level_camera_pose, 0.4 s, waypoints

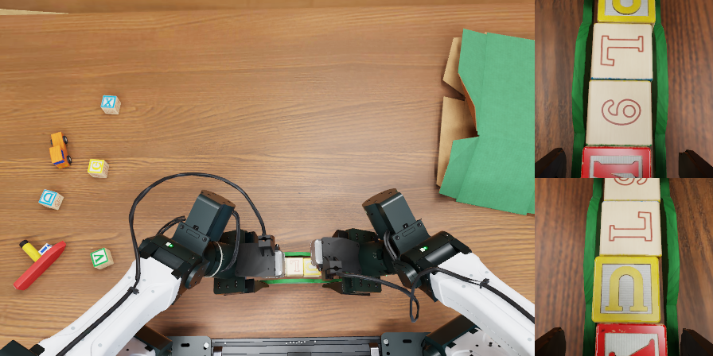R 98 817 113, -62 78 -2, -2 1 100, 58. L -22 816 111, 62 78 1, 2 0 -100, 57. Camera 882, -1 94 33, 100 1 0
R525704278438578498498501600058 L494704278562578501502500400057

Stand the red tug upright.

R523700281435576503499495600058 L496699281565576506503506400058
